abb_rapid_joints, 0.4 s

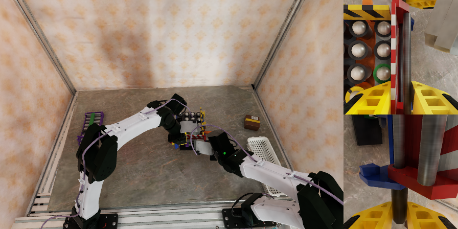R joints 31 68 29 -7 25 -66, 295 -207 102, 75 -3 -66, 66 -4 75, 15. L joints -41 118 100 -50 21 46, 304 -71 130, 0 -50 -87, -100 5 -4, 20. Camera -119 16 833, 62 -4 -78, -5 -100 2
T_ROB_R: MoveAbsJ [31.0,68.4,28.7,-7.1,24.7,-65.5], vmax, fine, tool0;
T_ROB_R: g_MoveTo 15.0;
T_ROB_L: MoveAbsJ [-40.6,118.1,100.1,-50.3,21.1,45.6], vmax, fine, tool0;
T_ROB_L: g_MoveTo 20.2;

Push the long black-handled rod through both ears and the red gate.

T_ROB_R: MoveAbsJ [30.6,68.5,29.1,-7.8,24.3,-65.7], vmax, fine, tool0;
T_ROB_R: g_MoveTo 30.5;
T_ROB_L: MoveAbsJ [-40.6,118.1,100.1,-50.3,21.2,45.6], vmax, fine, tool0;
T_ROB_L: g_MoveTo 36.2;
